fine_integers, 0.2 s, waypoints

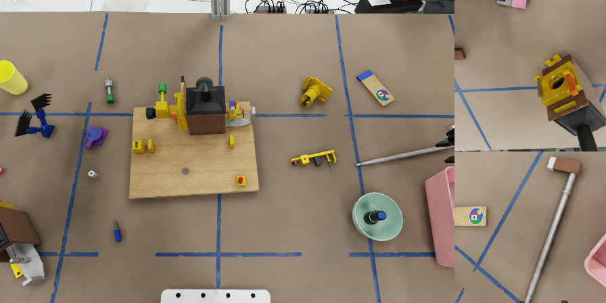R 413 -522 180, 29 15 -95, -80 -50 -32, 39. L 341 594 231, -66 4 -75, -6 -100 0, 44. Camera 187 -18 796, 35 -1 -94, 0 -100 1
41333,-52163,17960,-24942,13951,-2636,3909,34108,59431,23072,-29160,828,11099,4422

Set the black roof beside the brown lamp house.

39880,-42601,17248,-21406,17536,-2331,3036,29816,52214,22989,-28000,716,13896,4399
